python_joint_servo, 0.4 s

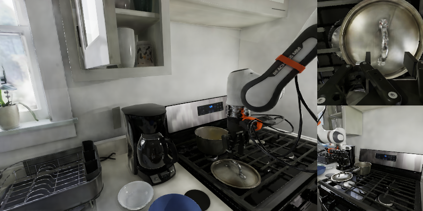R joints 9 -7 6 -152 0 144 23, 400 104 133, -2 -1 -100, 13 99 -1, 55. Camera 49 671 494, 84 -49 -22, -51 -86 -5
arm.servo_j([0.153, -0.130, 0.104, -2.653, -0.006, 2.512, 0.398])
arm.gripper.move(0.055)

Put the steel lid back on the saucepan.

arm.servo_j([0.147, 0.007, 0.103, -2.673, -0.025, 2.675, 0.410])
